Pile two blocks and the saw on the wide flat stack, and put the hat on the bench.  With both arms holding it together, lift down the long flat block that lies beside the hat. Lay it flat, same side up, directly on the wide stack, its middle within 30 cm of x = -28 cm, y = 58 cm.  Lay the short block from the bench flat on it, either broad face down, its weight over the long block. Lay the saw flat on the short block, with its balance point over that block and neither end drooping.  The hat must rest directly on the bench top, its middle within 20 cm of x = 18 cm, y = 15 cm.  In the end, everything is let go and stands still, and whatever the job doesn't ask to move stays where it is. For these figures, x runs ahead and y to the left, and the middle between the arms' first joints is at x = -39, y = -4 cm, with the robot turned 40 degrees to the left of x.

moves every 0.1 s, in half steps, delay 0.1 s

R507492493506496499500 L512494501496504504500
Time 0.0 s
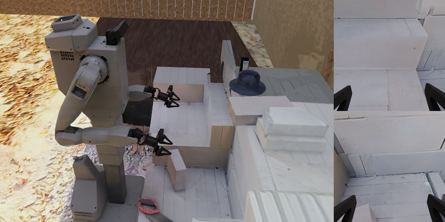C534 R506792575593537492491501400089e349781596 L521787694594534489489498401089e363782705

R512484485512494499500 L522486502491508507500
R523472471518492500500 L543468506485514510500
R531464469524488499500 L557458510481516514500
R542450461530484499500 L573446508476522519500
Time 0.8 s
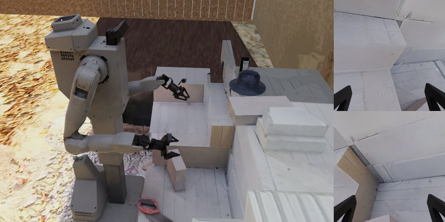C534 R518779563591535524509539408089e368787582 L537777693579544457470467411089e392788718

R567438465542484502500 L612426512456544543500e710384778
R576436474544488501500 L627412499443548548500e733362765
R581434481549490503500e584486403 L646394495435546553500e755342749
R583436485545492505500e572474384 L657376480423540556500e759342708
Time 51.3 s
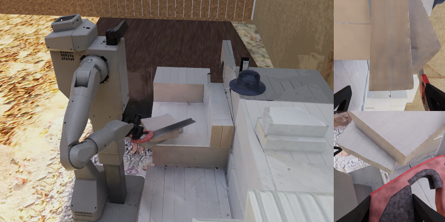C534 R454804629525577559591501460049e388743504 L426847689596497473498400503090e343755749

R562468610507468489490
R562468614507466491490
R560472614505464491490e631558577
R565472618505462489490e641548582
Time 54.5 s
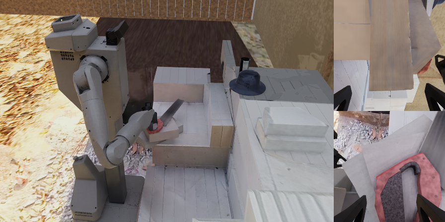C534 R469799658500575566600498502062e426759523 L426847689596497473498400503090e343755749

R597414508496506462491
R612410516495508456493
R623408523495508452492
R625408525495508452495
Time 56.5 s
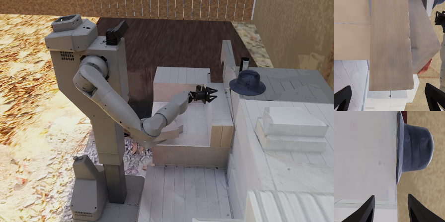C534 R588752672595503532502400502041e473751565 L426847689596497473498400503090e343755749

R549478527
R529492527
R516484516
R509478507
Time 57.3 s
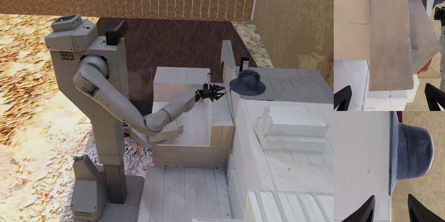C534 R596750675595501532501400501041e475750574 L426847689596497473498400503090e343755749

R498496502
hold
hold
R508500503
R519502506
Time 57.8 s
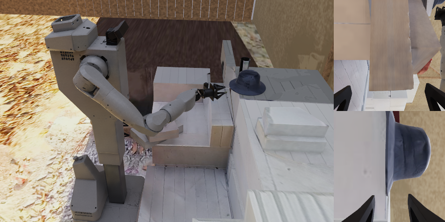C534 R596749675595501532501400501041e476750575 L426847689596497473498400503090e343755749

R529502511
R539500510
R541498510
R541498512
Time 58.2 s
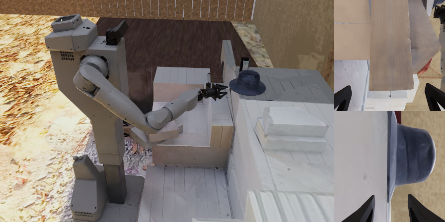C534 R602750677595501533501400501041e477749579 L426847689596497473498400503090e343755749

R542498514
R540498514
R540496516
R540496514
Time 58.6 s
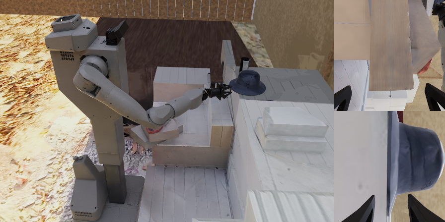C534 R611751680595501533501400501041e480746587 L426847689596497473498400503090e343755749

R533496513
R527496511
R517498504
R506498501
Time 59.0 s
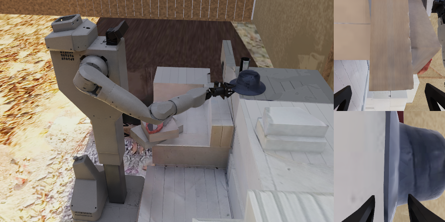C534 R615750682595501533501400501041e482743592 L426847689596497473498400503090e343755749

R502498498500502500460
R502500496500502500460
R502500498500500500474
R502500498500500500492
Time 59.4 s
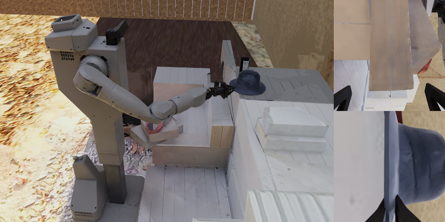C534 R616750682595501533501400501009e482743593 L426847689596497473498400503090e343755749

R502500498500502500492
R502500498500502500492
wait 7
R500494500496500500492
R500488500492500501492
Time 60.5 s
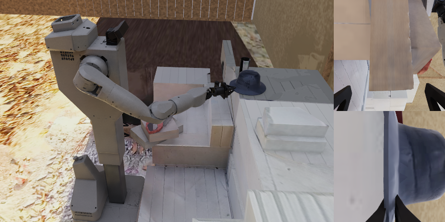C534 R616750682595501532501400501009e483742593 L426847689596497473498400503090e343755749

R504472500484500504492
R504458500477498506492
R504448498475498507492
R503446494472500505492
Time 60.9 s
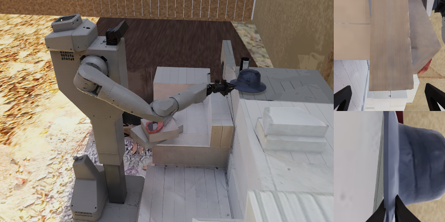C534 R616745683595509531505401512009e486737591 L426847689596497473498400503090e343755749

R501452492474500503492
R501454488478500502492
R499462470482500502492
R495470454486500501492
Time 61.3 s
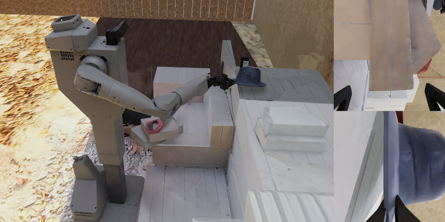C534 R615737682594520529510405530009e490728585 L426847689596497473498400503090e343755749

R494478440494500499492
R493486432
R488482425504502498492
R482474421510502497492
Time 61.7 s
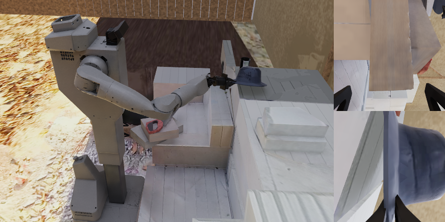C534 R613733673594520529510406532009e490726575 L426847689596497473498400503090e343755749

R462474428510502499492
R443486436506504501492
R412494447504504504492
R388494451505502506492
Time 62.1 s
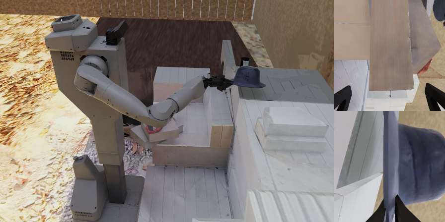C534 R604728660594517528510404526009e486727560 L426847689596497473498400503090e343755749

R374492449505502506492
R375492441505504506492e441528414
R375502437503506506492e431538421
R373518437505504506492
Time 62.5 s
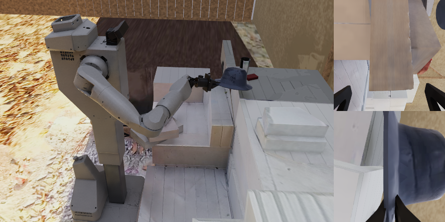C534 R580724651594520527514403522009e476730543 L426847689596497473498400503090e343755749

R377546437503504508492
R386556428503506508492
R402572426503506506492e393564439
R412586427503504506492e378578448
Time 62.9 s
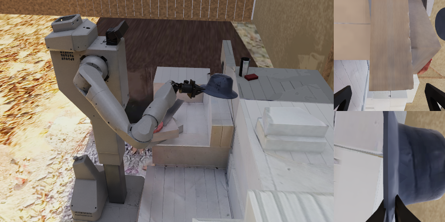C534 R556731640594523524519404518009e462736529 L426847689596497473498400503090e343755749

R418614426503504506492e363586456
R409646419501504506492e344582450
R414668410501504506492e330580451
R419684402501506506492e320574457
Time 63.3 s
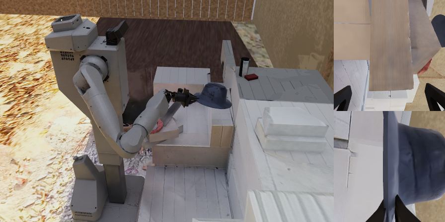C534 R547745630594524522521404516009e445746523 L426847689596497473498400503090e343755749

R421698398500506504492e315570461
R418716394500506504492e311562466
R416732388501506506492e308556472
R413748380501506506492e308550476
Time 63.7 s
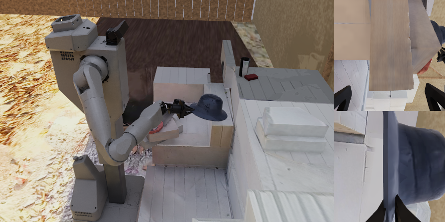C534 R542759623595524522521403514009e431753520 L426847689596497473498400503090e343755749

R411758377501506506492e313542481
R404768373501506508492e320538487
R402774372503506508492e328532494
R400778368503508508492e341530501
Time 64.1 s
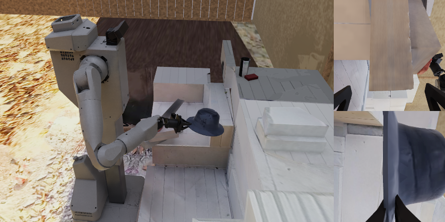C534 R537780613595523520521403513009e416758519 L426847689596497473498400503090e343755749

R398778368503508508492e356528507
R396774370503508508492e371526514
R398766374501506508492e390526522
R403750381501506508492e410528528
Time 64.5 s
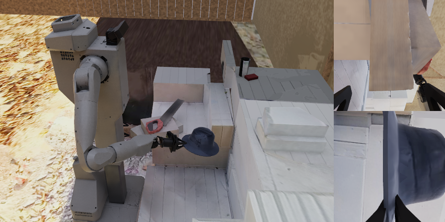C534 R527813596596524517522403511009e399763521 L426847689596497473498400503090e343755749

R413726399501506510492e432532537
R426692425501506510492e456534543
R451644455503504506492
R475606474
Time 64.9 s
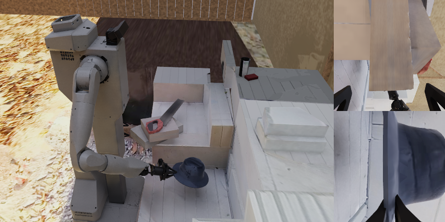C534 R513853578595529514528404510009e390769527 L426847689596497473498400503090e343755749

R488596477
R486596481
R486594485
R489588493
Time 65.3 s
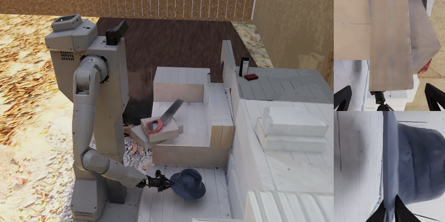C534 R510869573595528513527404509009e391775536 L426847689596497473498400503090e343755749

R494570501
R500554504
R503536506
R507526505
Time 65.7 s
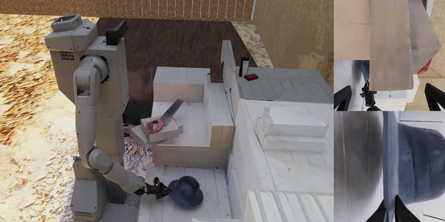C534 R508885572595529513527404509009e395780546 L426847689596497473498400503090e343755749

R504512504
R505502506e497506512
R502498502e495504507
hold
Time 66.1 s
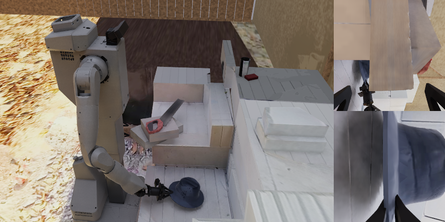C534 R510885571595527513526404510009e397782549 L426847689596497473498400503090e343755749

R492504505
R494504505
hold
hold
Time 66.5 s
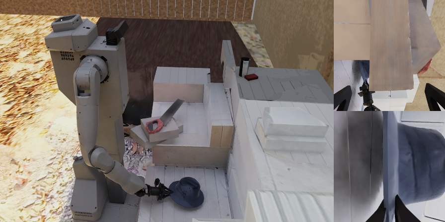C534 R509886572595528514527404510009e397782550 L426847689596497473498400503090e343755749

hold
R500500500500502500518
R500500500500502500518
R498502502500500500515
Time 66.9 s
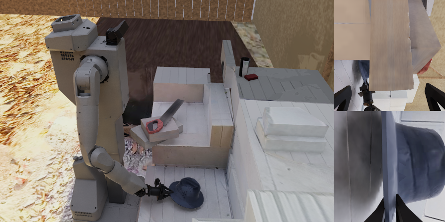C534 R509886572595528514527404509023e397782550 L426847689596497473498400503090e343755749

hold
hold
hold
hold
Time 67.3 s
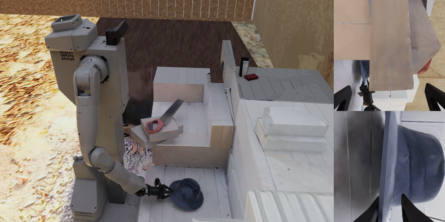C534 R509886573595527514526404509025e397782550 L426847689596497473498400503090e343755749

R500504500501500506500
R500510500499500510500
R500520498498500516500
R499528492496502521500
R501528492494502523500
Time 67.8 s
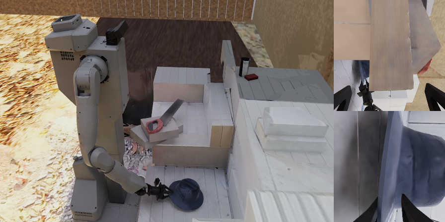C534 R508890573592536513535407509025e397782549 L426847689596497473498400503090e343755749

R507522493494502521500
R503512492497500514500
R495506490499500510500
R472502487
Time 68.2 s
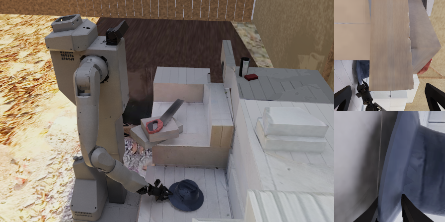C534 R508894573586549512548413511025e397781548 L426847689596497473498400503090e343755749

R456500486
R442500486
R438500484
R448476485498500500513
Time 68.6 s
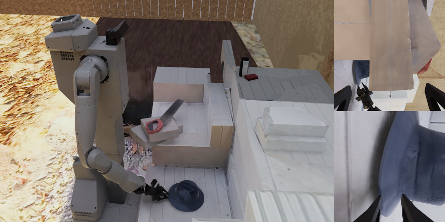C534 R499894572586550512549414511025e391779543 L426847689596497473498400503090e343755749

R456454486498500500513
R460438484498500502522
R459434478498502502516
R466444481498500500516
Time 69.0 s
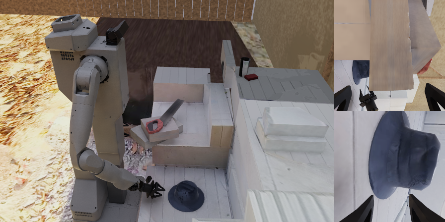C534 R492882571586549511548413512051e383773534 L426847689596497473498400503090e343755749

R468462487498500502509
R483482492500500502505
R492494497
R500500496
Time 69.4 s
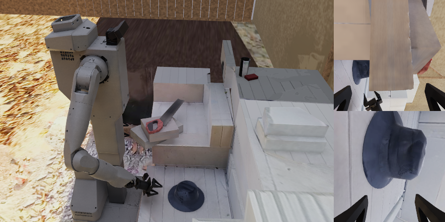C534 R488877570586549512548413512059e379768528 L426847689596497473498400503090e343755749

R499502494
R500502496
hold
hold
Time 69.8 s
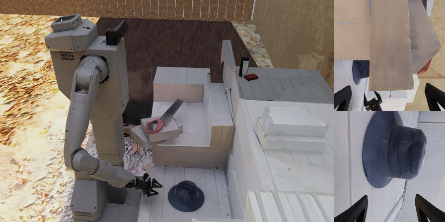C534 R488877570586549511548413512059e379768528 L426847689596497473498400503090e343755749

hold
hold
hold
hold
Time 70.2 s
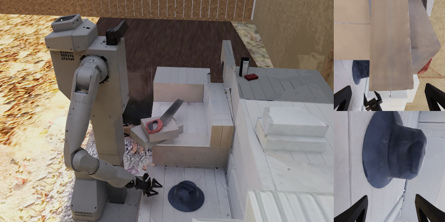C534 R488877570586549511548413512059e379768528 L426847689596497473498400503090e343755749

hold
hold
hold
hold
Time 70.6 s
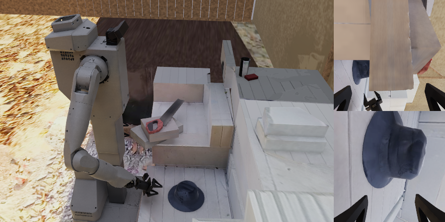C534 R488877570586549511548413512059e379768528 L426847689596497473498400503090e343755749

done
